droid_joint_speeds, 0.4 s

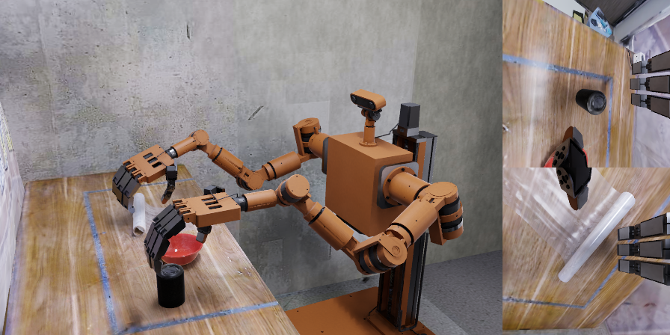R joints 165 -92 -72 -56 14 62 -54, 762 -319 97, -25 -32 -91, -82 57 2, 87, tips -130 -39 142, -190 -138 128, -169 -170 125, -142 -195 113. L joints -161 -72 -54 79 -3 -54 142, 781 228 173, -10 -14 -98, 69 70 -17, 121, tips -132 38 143, -217 178 106, -191 209 105, -162 233 93. Torso joints 406. Base. Camera 1183 1525 899, -39 -86 -34, -91 41 0

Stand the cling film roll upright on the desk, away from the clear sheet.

[0.00, -0.03, 0.10, 0.18, 0.00, -0.17, -0.15, 0.31, -0.001, -0.005, -0.003, 0.021, 0.015, 0.006, 0.021, 0.016, 0.006, 0.020, 0.016, 0.006, 0.06, 0.01, 0.01, 0.03, 0.05, 0.03, -0.04, 0.00, 0.000, 0.000, 0.000, 0.000, 0.000, 0.000, 0.000, 0.000, 0.000, 0.000, 0.000, 0.000, 0.028, 0.000, 0.000, 0.000]
